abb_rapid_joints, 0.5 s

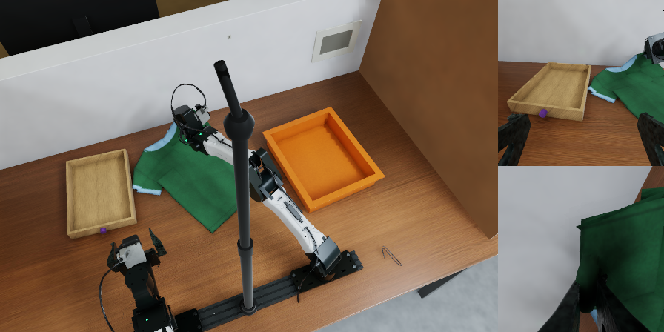R joints 25 156 137 -11 22 84, 673 -4 107, 88 0 -47, -44 -31 -84, 11. L joints 2 0 0 -5 0 -3, 242 257 165, 99 4 -11, 5 -100 4, 101. Camera -263 95 1187, 51 -19 -84, -35 -94 0
T_ROB_R: MoveAbsJ [25.1,156.1,137.4,-11.3,22.0,84.1], vmax, fine, tool0;
T_ROB_R: g_MoveTo 11.3;
T_ROB_L: MoveAbsJ [1.8,0.1,-0.4,-5.2,0.0,-2.5], vmax, fine, tool0;
T_ROB_L: g_MoveTo 100.8;

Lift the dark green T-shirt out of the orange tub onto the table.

T_ROB_R: MoveAbsJ [23.8,160.0,141.9,-11.6,22.0,83.5], vmax, fine, tool0;
T_ROB_R: g_MoveTo 0.0;
